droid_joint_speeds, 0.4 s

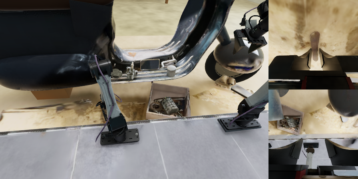R joints -11 86 110 -88 -5 -9, 275 -382 238, 45 0 -89, -1 -100 0, 87. L joints 18 127 25 33 -1 1, 224 412 -235, 33 11 -94, 29 -96 -1, 29. Camera -323 303 593, 71 -9 -70, -12 -99 0

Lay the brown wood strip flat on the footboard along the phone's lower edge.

[0.00, 0.00, 0.00, 0.00, 0.00, 0.00, 0.00, 0.00, -0.17, -0.03, -0.15, 0.00, 0.00, 1.00]
